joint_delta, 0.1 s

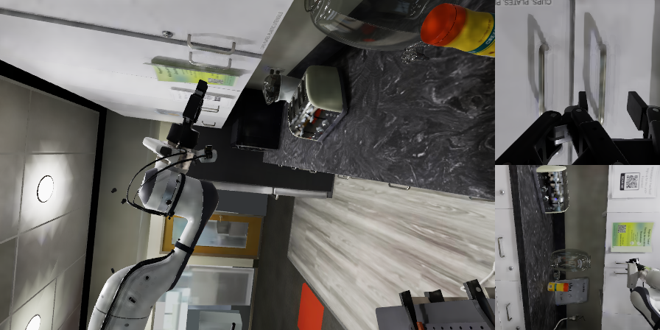R joints -64 -21 51 -114 -61 158 80, 670 -117 598, 74 -61 -27, 64 77 -1, 45. Camera 133 -606 569, 53 83 -15, 1 -19 -98

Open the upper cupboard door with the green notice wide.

R455554548541456490519487
